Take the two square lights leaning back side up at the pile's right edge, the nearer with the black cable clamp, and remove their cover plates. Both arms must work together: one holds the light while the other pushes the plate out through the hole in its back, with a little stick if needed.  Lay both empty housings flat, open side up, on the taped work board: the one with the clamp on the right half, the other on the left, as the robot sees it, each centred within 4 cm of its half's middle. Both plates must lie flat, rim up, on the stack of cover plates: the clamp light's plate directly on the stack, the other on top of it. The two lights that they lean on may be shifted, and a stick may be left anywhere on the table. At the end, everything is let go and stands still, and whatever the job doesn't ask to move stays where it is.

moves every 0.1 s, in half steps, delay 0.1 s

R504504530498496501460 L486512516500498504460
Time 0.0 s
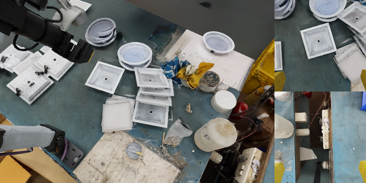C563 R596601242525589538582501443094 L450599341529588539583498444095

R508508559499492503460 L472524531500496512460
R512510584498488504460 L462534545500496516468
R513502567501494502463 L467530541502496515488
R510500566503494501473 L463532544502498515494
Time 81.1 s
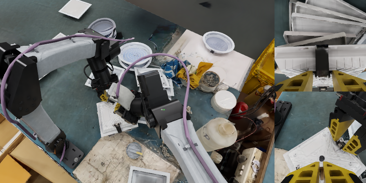C563 R479634308429565526535501594004 L472650320523587456596487526024

R463516513
R468512513
R478504514
R482502513
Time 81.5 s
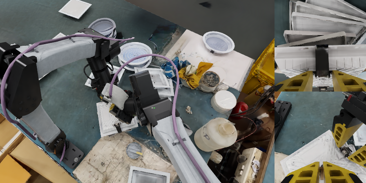C563 R474638309429566524534502594004 L472650320523587456596488526024

R482502513
R484504512
R485508509
R485508509
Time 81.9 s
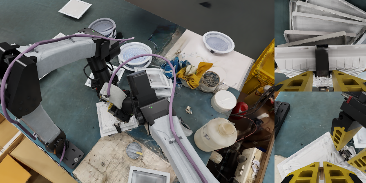C563 R473639310429566524534502594004 L472650320523587456596488526024

R486506508
R488506507
R489502505
R491500505
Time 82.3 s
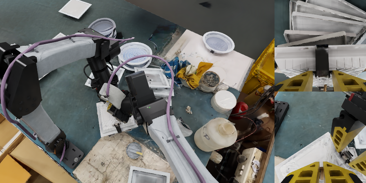C563 R472640310429566525534502594004 L472650320523587456596488526024

R492502502
R492502502
R492502502
R494504501
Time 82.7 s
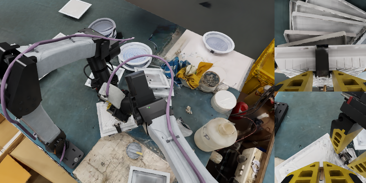C563 R472640311429566526535501594004 L472650320523587456596488526024

R497504499
R500506500
R502506499
R503508498
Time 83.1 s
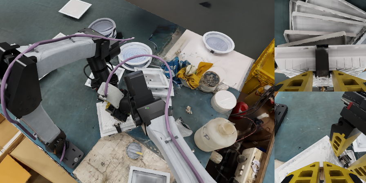C563 R471640311429565527535500594004 L472650320523587456596488526024

R502508496
R502506496
hold
hold
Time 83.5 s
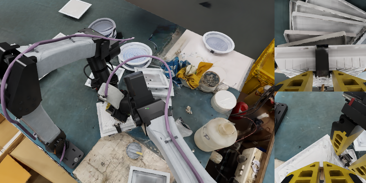C563 R471640311429566526535501594004 L472650320523587456596488526024

hold
R502506499
R502512499
R502518499
R503518501
R504520502
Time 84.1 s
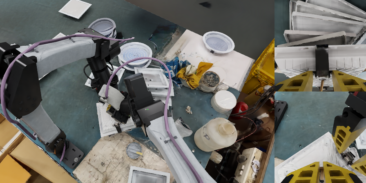C563 R472643310430566525535502594004 L472650320523587456596488526024

R507520503
R508520502
R509516504
R508514502
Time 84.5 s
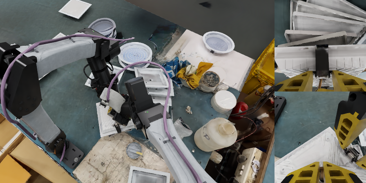C563 R472648309430567525535502594004 L472650320522587456596488526024

R508510502
R508514498
R511518495 L503498498
R512516493 L502496496
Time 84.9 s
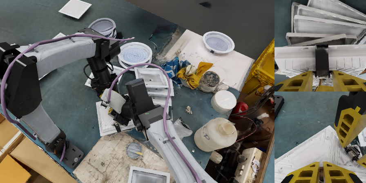C563 R472648310429565527535500593004 L472651321522588457596488525024

R511514491 L503496493
R510514489 L502496492
R508508490 L501498495
R507504493 L503498498
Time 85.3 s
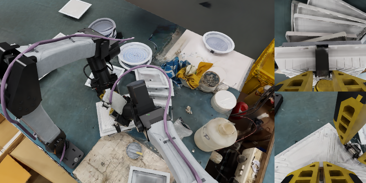C563 R473650310429565527536500593004 L472650321522587456596488525024

R507502496 L502498499
R506502494
R504502495
R504502495
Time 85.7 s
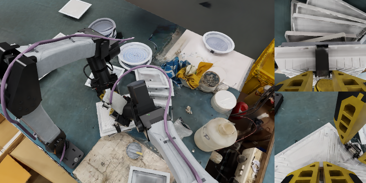C563 R473650310429565527535500594004 L472650320523587456596488526024

R504502495
R504502495
R502502496
R502502496
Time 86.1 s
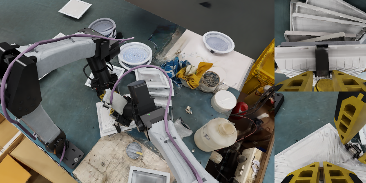C563 R473650310429565526534500594004 L472650320523587456596488526024

R502502496
R502502496
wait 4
R497490499
R491478501
R484462505
R480446510
R476436515 L496504505
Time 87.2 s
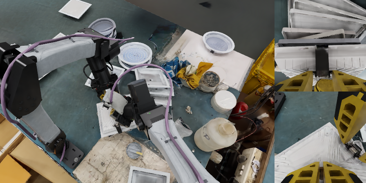C563 R474649308431568523535504594004 L473649319525585454595487527024

R468426520510500505497 L494506506507502503490
R470430520511500507497 L494508506505502504490
R474436518510500505497 L494508506505502504490
R480442517509500506497 L494510506505502504490
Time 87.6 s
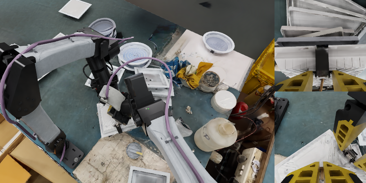C563 R473642309431568524535503594004 L473649319525585455595486527024

R479446515509500506497 L495510508505502504490
R479454515510498508497 L496508505
R479456515511498507497 L498506501
R480454517512498509497 L500504500
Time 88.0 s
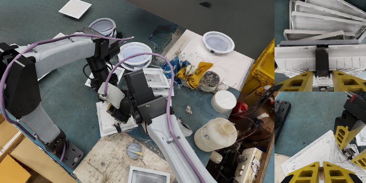C563 R473638309432569523536505593004 L472650320523587457596487526024

R483454518514498508497 L501504497
R495448515515498509497 L500502496
R506440510515498509497 L500502496
R533428508514500508497 L500502496
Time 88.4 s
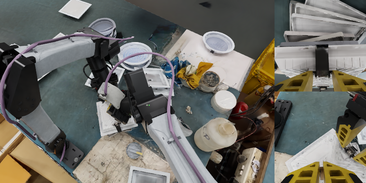C563 R473638307432571521536507593004 L472650321523587457596487526024

R553416503516502507497 L500502496
R556412503516502507497
R558436500510508501497
R557468493502512492497
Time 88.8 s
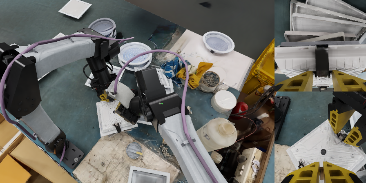C563 R484632307435572523540507591004 L472650320523587457596487526024

R541486494499510491497
R549502496498514485497
R559506497497518480497
R548496501501516486497
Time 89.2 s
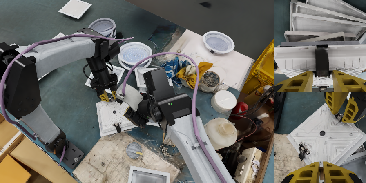C563 R490637303442579519545512588004 L472650320523587457596487526024

R554494500501518483497
R557494498499522479497
R547490500501518483497
R555496497500520481497
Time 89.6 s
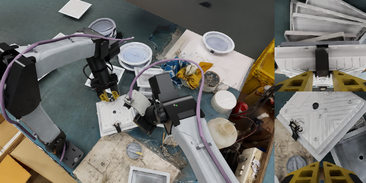C563 R500642298455588515554513583004 L472650320523587457596487526024

R559502492499520479497
R552500494500518481497
R557500493499520479497 L500476500
R560502491499520479497 L500450500
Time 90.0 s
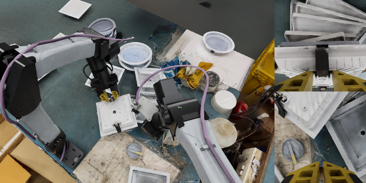C563 R509647294467594511562513577004 L472650320523587457596487526024

R554500493500518481497 L501442502
R560504487499518479497 L511436510509496492490
R561508484500518477497 L515440512516492488490
R556506484501516478497 L517444513519492486490
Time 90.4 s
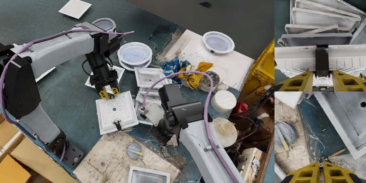C563 R517652289478597505568512572004 L472644321524587458596487526024

R558508483500516477497 L524450523525490480490
R561508484499516475497 L530460531529488475490
R558508483500514477497 L533470534531488474490
R561510477499514475497 L535474535532488471490
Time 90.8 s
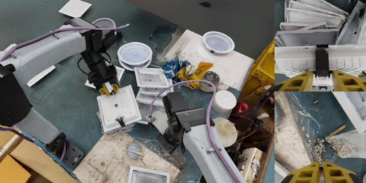C563 R527658280493600496575508566004 L475638323534589470592475530024

R562510471498514473497 L537474538533486470490
R559508473499512475497 L538474540533488470490
R559510473498512473497 L542464542536488466490
R562516471495510473497 L545458543536488464490
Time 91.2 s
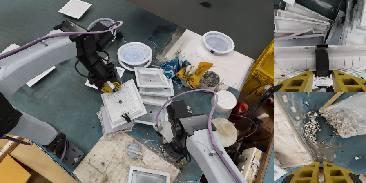C563 R536662272505599486579504562004 L477637326544588482587463532024

R552512478496510474497 L542458542535490465490
R540526489492508479497 L545448543537490461490
R528542499490506483497 L549438545541488456490
R518550506488504488497 L550426544545488451490
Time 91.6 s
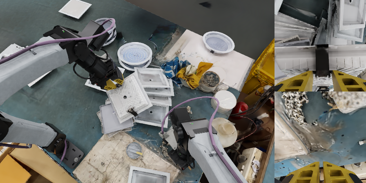C563 R542666266515597479581501559004 L481633329556583496579448532024

R512550509489502490497 L551414546548488447490
R508534514496502493497 L552406543550490444490
R505522520 L549400542550492444490
R503514524505502497497 L545394536551494441490
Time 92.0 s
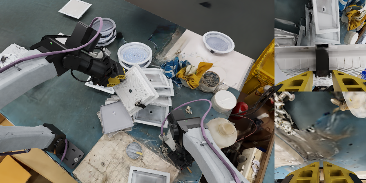C563 R543673264518594470581503559004 L484627331570570513565429527024

R503510524505502497497 L542384531552494440490
R501508525506502499497 L537380522553496437490
R502506527508502498497 L533372515553498437490
R502504527509502499516 L526368508555500436490
